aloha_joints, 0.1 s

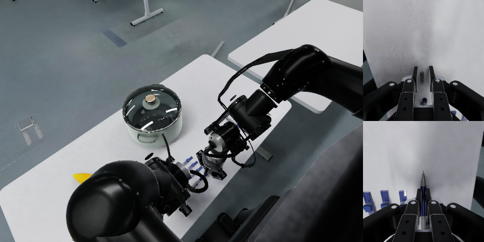R joints 88 11 -35 73 91 -39 -9, 287 -14 17, 0 6 -100, -100 -1 0, 9. L joints -90 4 46 -86 -84 28 8, 282 147 14, 0 0 -100, 100 2 0, 21. Camera 166 219 725, 43 -36 -83, -64 -77 0
[-1.569, 0.068, 0.801, -1.496, -1.458, 0.483, 0.140, 0.23, 1.537, 0.189, -0.605, 1.265, 1.588, -0.685, -0.163, 0.10]

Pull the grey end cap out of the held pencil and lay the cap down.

[-1.569, 0.067, 0.802, -1.494, -1.457, 0.482, 0.144, 0.21, 1.536, 0.189, -0.605, 1.265, 1.588, -0.686, -0.163, 0.00]
